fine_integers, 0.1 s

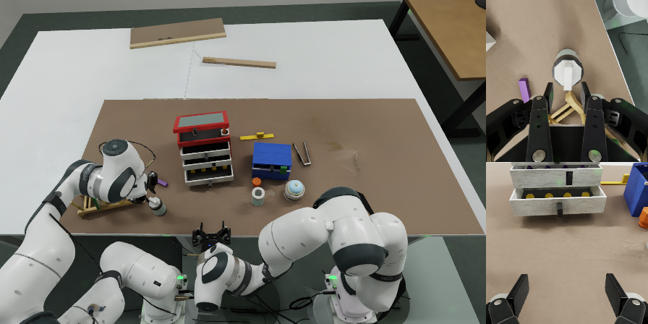R 199 177 73, 89 4 -46, 5 -100 1, 83. L 284 422 158, 0 1 -100, -87 49 1, 38. Camera -143 49 1130, 51 0 -86, 0 -100 -1
19873,17691,7322,-26635,-747,-16274,8315,28441,42240,15780,-15838,27037,167,3751

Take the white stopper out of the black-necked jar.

19882,17680,7331,-26609,-738,-16293,8367,28361,42163,12988,-15835,27043,27,3822
